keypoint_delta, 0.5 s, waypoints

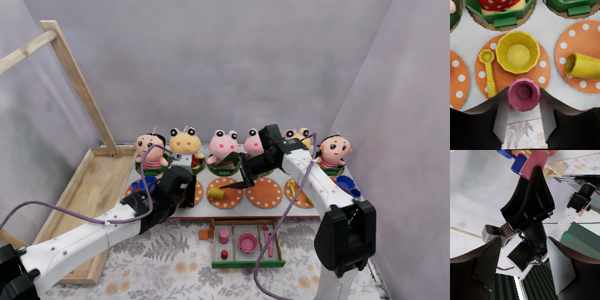R 5 543 423, -86 50 -2, 30 49 -81, 61. L -115 633 422, 12 58 81, 99 -1 -14, 38. Camera 810, 2 71 70, 100 -3 0

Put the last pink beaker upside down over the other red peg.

R500500500501502496499497503 L496475482497451523578470507
